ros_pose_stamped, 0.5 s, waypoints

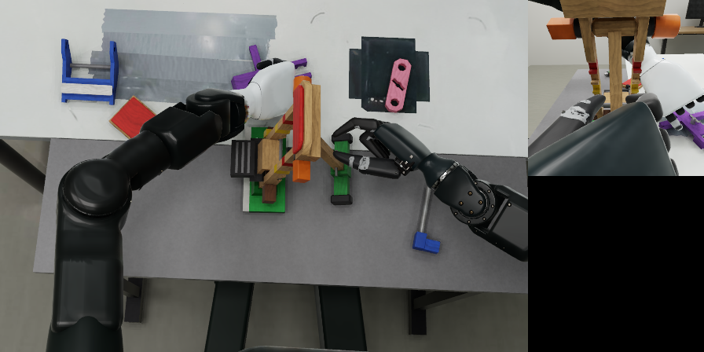R 452 -76 158, 0 99 -11, 100 0 -2, 23, tips -12 73 196, -5 114 195, -15 81 136, -37 91 130, -58 103 126. L 584 33 20, 24 7 -97, 29 -96 1, 27, tips 18 58 193, 26 139 187, 33 95 136, 54 101 128, 77 112 122. Camera 129 26 1140, 26 1 -96, 3 -100 0
right_pose: {position: {x: 0.4522, y: -0.0762, z: 0.1581}, orientation: {x: -0.533, y: -0.523, z: -0.466, w: 0.475}}
right_gripper: {position: 0.0226}
right_thumb: {thumb_x: -0.0117, thumb_y: 0.0733, thumb_z: 0.1961}
right_index: {index_x: -0.0052, index_y: 0.1143, index_z: 0.1945}
right_middle: {middle_x: -0.0150, middle_y: 0.0809, middle_z: 0.1360}
right_ring: {ring_x: -0.0367, ring_y: 0.0907, ring_z: 0.1296}
right_little: {little_x: -0.0578, little_y: 0.1030, little_z: 0.1258}
left_pose: {position: {x: 0.5841, y: 0.0326, z: 0.0198}, orientation: {x: -0.981, y: -0.147, z: -0.126, w: 0.016}}
left_gripper: {position: 0.0267}
left_thumb: {thumb_x: 0.0177, thumb_y: 0.0584, thumb_z: 0.1929}
left_index: {index_x: 0.0265, index_y: 0.1385, index_z: 0.1873}
left_middle: {middle_x: 0.0326, middle_y: 0.0946, middle_z: 0.1356}
left_ring: {ring_x: 0.0544, ring_y: 0.1011, ring_z: 0.1276}
left_little: {little_x: 0.0766, little_y: 0.1118, little_z: 0.1219}

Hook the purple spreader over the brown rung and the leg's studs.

right_pose: {position: {x: 0.4521, y: -0.0762, z: 0.1579}, orientation: {x: -0.533, y: -0.523, z: -0.463, w: 0.477}}
right_gripper: {position: 0.0301}
right_thumb: {thumb_x: -0.0117, thumb_y: 0.0738, thumb_z: 0.1960}
right_index: {index_x: -0.0052, index_y: 0.1140, index_z: 0.1944}
left_pose: {position: {x: 0.5902, y: 0.0315, z: 0.0123}, orientation: {x: -0.981, y: -0.143, z: -0.130, w: 0.019}}
left_gripper: {position: 0.0328}
left_thumb: {thumb_x: 0.0179, thumb_y: 0.0598, thumb_z: 0.1934}
left_index: {index_x: 0.0265, index_y: 0.1377, index_z: 0.1872}
